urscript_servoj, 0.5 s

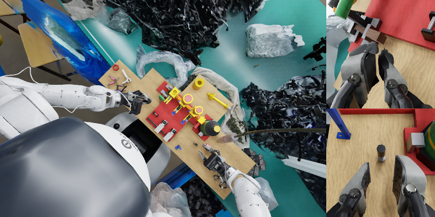R joints -153 30 98 -90 -58 -25 -52, 280 -266 109, 0 86 -51, 100 0 0, 28. L joints 109 -40 -57 -122 102 0 -4, 278 99 117, 64 -64 -42, -76 -42 -50, 0. Camera 241 -31 985, 6 6 -100, 69 -73 0
servoj([-2.6779, 0.5219, 1.7043, -1.5762, -1.0117, -0.4319, -0.9031]) # right
rq_move(195) # right
servoj([1.8964, -0.7028, -0.9958, -2.1247, 1.7848, -0.0027, -0.0777]) # left
rq_move(255) # left

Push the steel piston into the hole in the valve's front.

servoj([-2.7315, 0.5448, 1.7394, -1.5741, -0.9856, -0.4073, -0.8974]) # right
